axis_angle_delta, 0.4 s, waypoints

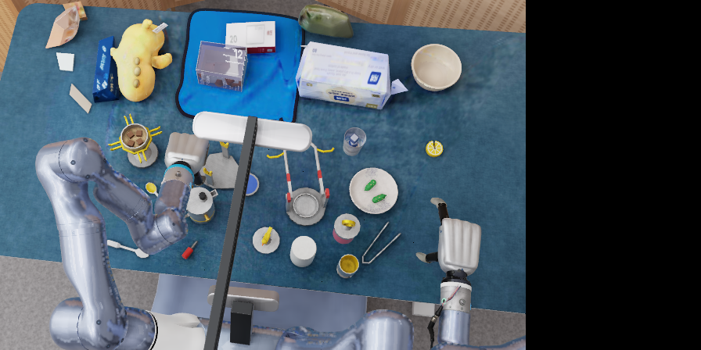R 291 -359 168, 41 56 -72, 90 -14 41, 106, tips -21 66 139, -26 164 136, -27 82 75, -44 82 67, -61 88 57. L 374 133 158, -6 -57 -82, 99 6 -12, 25, tips 31 94 113, 58 122 133, 54 83 87, 90 89 99, 80 91 59. Camera -82 -48 1505, 32 3 -95, 11 -99 0

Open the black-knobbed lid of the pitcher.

right gripper: 10.5
left position: -3.3 -0.4 -0.5; rotation: 0.49 0.39 0.78 6.1; gripper: 3.2; thumb: 0.0 0.0 0.0; index: 0.0 0.0 0.0
